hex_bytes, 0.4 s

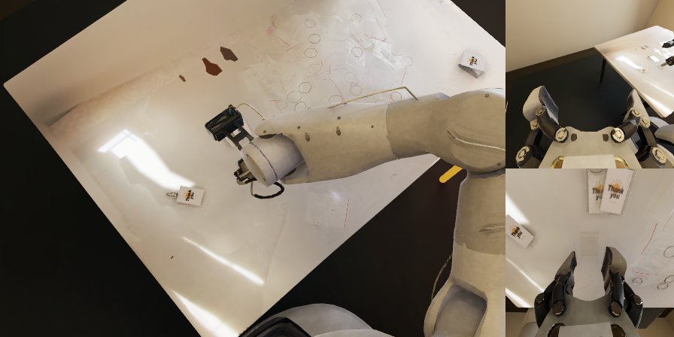R -2 1022 331, -18 96 23, 79 0 62, 47. L -450 743 -122, -23 26 94, 97 0 23, 126. Camera 1061, 0 95 30, 100 0 0

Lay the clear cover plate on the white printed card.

81F8008B8800800800A05800800800800800800000
